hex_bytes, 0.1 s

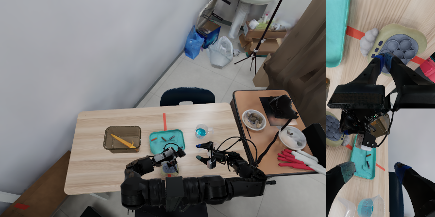R 196 1043 357, -92 26 29, -7 -84 54, 67. L 44 1185 328, 1 100 1, 47 1 -88, 0. Camera 1244, 0 85 53, 100 0 0

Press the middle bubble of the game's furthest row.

8008008008008008004667F97F6801800800800FFF
